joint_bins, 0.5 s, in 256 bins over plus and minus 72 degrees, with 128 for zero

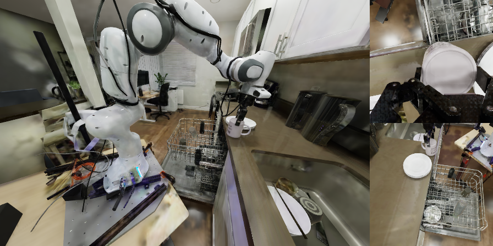R joints -49 16 28 -101 -2 111 38, 560 -233 95, -4 13 -99, 86 51 3, 83. Camera -19 -501 362, 53 72 -45, 81 -58 1

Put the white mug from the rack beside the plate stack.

128 128 128 127 128 129 128 124
